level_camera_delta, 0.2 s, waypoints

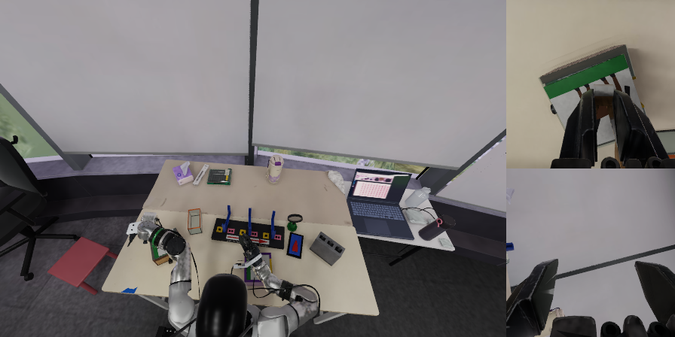R -22 819 358, -55 -38 75, 24 -93 -29, 65. L -422 881 372, -26 96 -3, -11 0 99, 14. Camera 1019, 2 74 67, 100 -3 0

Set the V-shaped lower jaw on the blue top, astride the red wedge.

R500500500500500500499 L489499500504495506486
